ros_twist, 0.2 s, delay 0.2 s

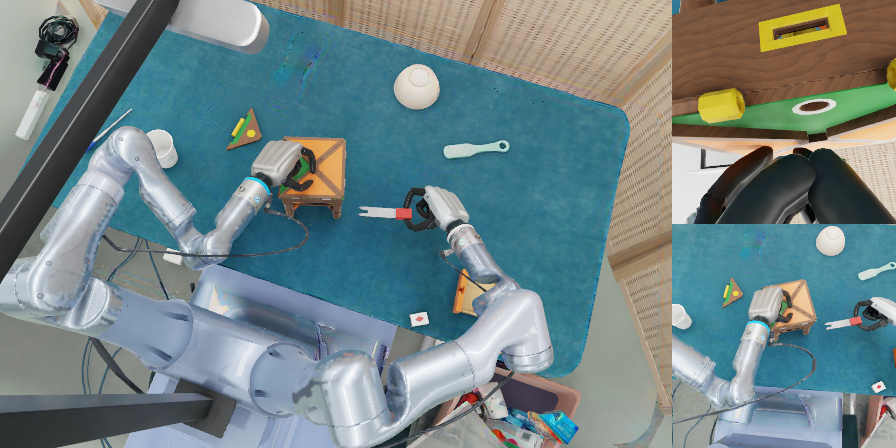R 410 -212 106, -27 83 -49, 95 30 -1, 21, tips -20 91 115, -41 108 143, -39 76 93, -50 75 74, -64 75 60. L 400 0 168, 17 -75 -64, 99 13 10, 14, tips 9 96 116, 33 107 145, 30 72 85, 43 78 70, 57 75 56. Camera 7 -193 1224, 28 10 -95, 34 -94 0

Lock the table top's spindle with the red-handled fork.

right_twist: {linear: {x: 0.053, y: 0.028, z: 0.010}, angular: {x: -0.02, y: 0.00, z: 0.02}}
right_gripper: {position: 0.000}
right_thumb: {thumb_x: 0.000, thumb_y: 0.000, thumb_z: 0.000}
right_index: {index_x: 0.000, index_y: 0.000, index_z: 0.000}
right_middle: {middle_x: 0.000, middle_y: 0.000, middle_z: 0.000}
right_ring: {ring_x: 0.000, ring_y: 0.000, ring_z: 0.000}
right_little: {little_x: 0.000, little_y: 0.000, little_z: 0.000}
left_twist: {linear: {x: 0.000, y: 0.000, z: 0.000}, angular: {x: 0.00, y: 0.00, z: 0.00}}
left_gripper: {position: 0.015}
left_thumb: {thumb_x: 0.000, thumb_y: 0.000, thumb_z: 0.000}
left_index: {index_x: 0.000, index_y: 0.000, index_z: 0.000}
left_middle: {middle_x: 0.000, middle_y: 0.000, middle_z: 0.000}
left_ring: {ring_x: 0.000, ring_y: 0.000, ring_z: 0.000}
left_little: {little_x: 0.000, little_y: 0.000, little_z: 0.000}
